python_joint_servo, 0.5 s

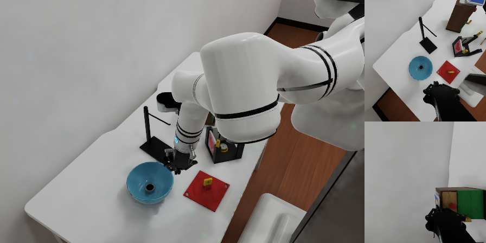R joints 15 114 -10 38 -86 -85 76, 372 -151 176, 94 33 1, 1 0 -100, 5. L joints -38 -49 149 110 -72 -48 -6, 295 295 186, 20 -7 -98, -73 -68 -10, 3. Camera 53 686 799, 37 -63 -68, -85 -52 1
right.servo_j([0.256, 1.992, -0.181, 0.669, -1.508, -1.476, 1.328])
right.gripper.move(0.005)
left.servo_j([-0.664, -0.852, 2.605, 1.928, -1.254, -0.831, -0.110])
left.gripper.move(0.003)

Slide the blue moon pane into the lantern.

right.servo_j([0.472, 1.525, -0.316, 1.323, -1.560, -1.290, 0.972])
right.gripper.move(0.000)
